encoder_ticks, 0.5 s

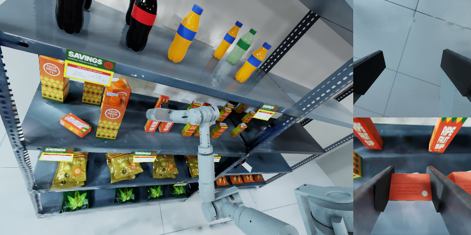R joints 158 -71 -86 -107 8 95 14, 722 -469 89, 64 -20 -74, -30 -96 0, 46. L joints -88 -89 102 -101 14 47 -17, 317 418 -361, 24 3 -97, 0 -100 -3, 88. Base. Head -42 52. Camera 333 -26 614, 42 -66 -62, -52 -74 43
3851,1244,1071,834,2145,3128,2205,46,1046,1037,3205,898,2212,2579,1853,88,0,0,2048,1567,2640

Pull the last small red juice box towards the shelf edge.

3850,1244,1071,835,2145,3129,2206,63,1046,1037,3205,898,2212,2579,1853,87,0,0,2048,1567,2640
